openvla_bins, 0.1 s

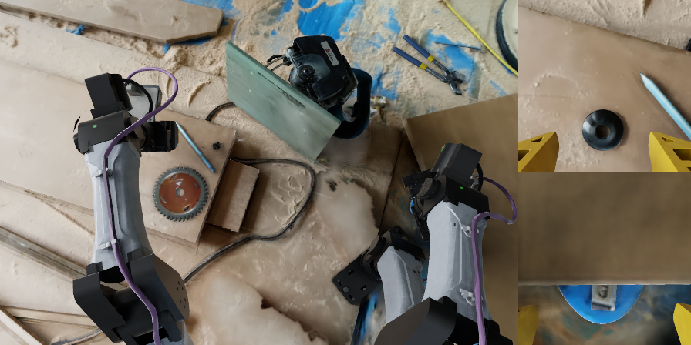R 373 77 744, 35 17 92, 24 93 -27, 87. L -228 -86 734, 2 -14 99, 100 3 -2, 54. Camera 770, -1 -27 -96

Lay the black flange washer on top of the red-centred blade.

128 128 128 129 129 128 238 128 129 130 128 128 128 147
